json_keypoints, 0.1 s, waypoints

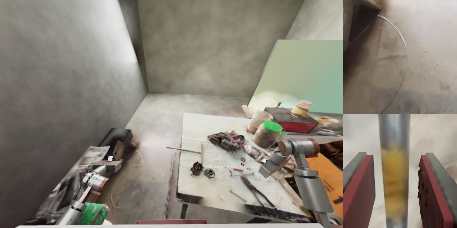R 397 -591 96, 9 -31 -95, 39 -86 32, 19. L 550 421 -15, 75 1 -66, -1 -100 -3, 84. Base. Camera 58 -2 801, 80 0 -61, -1 -100 0
{"right": {"points": [387.0, -553.8, 209.9, 389.7, -574.5, 90.1, 404.8, -608.3, 102.7]}, "left": {"points": [459.3, 419.5, 64.4, 549.0, 368.6, -16.1, 550.0, 472.6, -13.5]}, "base": [0.0, 0.0, 0.000]}

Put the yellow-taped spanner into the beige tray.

{"right": {"points": [325.4, -605.9, 197.4, 334.2, -668.0, 94.6, 337.3, -683.8, 106.4]}, "left": {"points": [459.6, 419.4, 64.3, 549.2, 368.4, -16.2, 550.2, 472.4, -13.7]}, "base": [-0.1, 0.0, 0.001]}
